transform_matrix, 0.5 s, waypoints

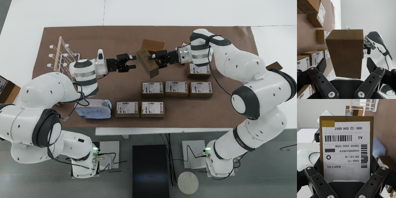R 434 14 243, -18 98 -7, 3 -7 -100, 85. L 435 84 246, 19 -98 -10, -1 -11 99, 88. Camera -140 10 1135, 37 1 -93, -1 -100 -1
right matrix: 0.983 0.029 -0.179 0.434 0.181 -0.068 0.981 0.014 0.016 -0.997 -0.072 0.243; gripper: 0.085
left matrix: 0.982 -0.014 0.189 0.435 0.186 -0.107 -0.977 0.084 0.034 0.994 -0.103 0.246; gripper: 0.088

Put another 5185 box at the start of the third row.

right matrix: 0.848 0.509 -0.147 0.460 0.331 -0.293 0.897 0.047 0.414 -0.809 -0.417 0.205; gripper: 0.045
left matrix: 0.985 0.095 0.142 0.434 0.170 -0.608 -0.776 0.188 0.012 0.789 -0.615 0.279
